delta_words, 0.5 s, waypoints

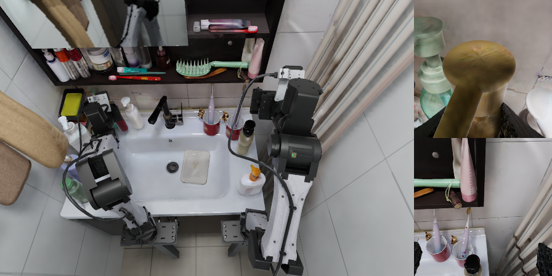R 180 463 429, 6 37 93, 100 0 -7, 94. L -410 740 623, -22 30 93, 97 -2 23, 32. Camera 946, -1 85 53, 100 1 0

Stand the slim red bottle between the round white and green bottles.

R right 0 tipaway 0 L right 2 down 6 away 13 cw 1 close 10
